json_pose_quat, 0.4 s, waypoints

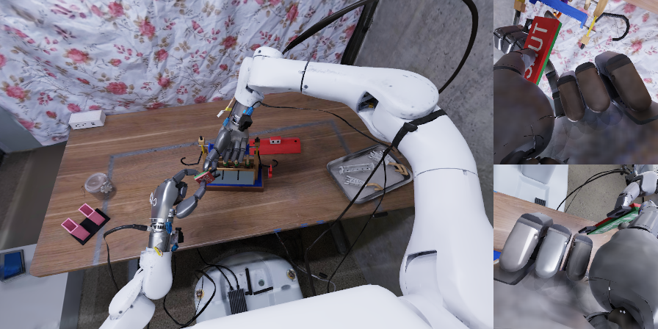R 435 58 282, -83 41 -38, -34 17 93, 90, tips -57 -105 237, -61 -211 243, -20 -140 138, -1 -142 133, 16 -150 128. L 419 94 280, 49 -80 -36, 87 44 21, 6, tips -78 153 209, -78 172 214, -43 153 124, -25 150 119, -9 162 112. Camera 41 38 878, 56 -10 -83, -18 -98 0
{"right": {"position": [0.435, 0.058, 0.282], "rotation": [0.294, 0.438, -0.704, -0.475], "gripper": 0.090, "thumb": [-0.057, -0.105, 0.237], "index": [-0.061, -0.211, 0.243], "middle": [-0.020, -0.140, 0.138], "ring": [-0.001, -0.142, 0.133], "little": [0.016, -0.150, 0.128]}, "left": {"position": [0.419, 0.094, 0.280], "rotation": [0.523, 0.482, 0.668, -0.218], "gripper": 0.006, "thumb": [-0.078, 0.153, 0.209], "index": [-0.078, 0.172, 0.214], "middle": [-0.043, 0.153, 0.124], "ring": [-0.025, 0.150, 0.119], "little": [-0.009, 0.162, 0.112]}}

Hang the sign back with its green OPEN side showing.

{"right": {"position": [0.418, 0.067, 0.275], "rotation": [0.294, 0.439, -0.704, -0.475], "gripper": 0.092, "thumb": [-0.057, -0.106, 0.237], "ring": [-0.001, -0.141, 0.133]}, "left": {"gripper": 0.000, "thumb": [-0.079, 0.153, 0.209]}}
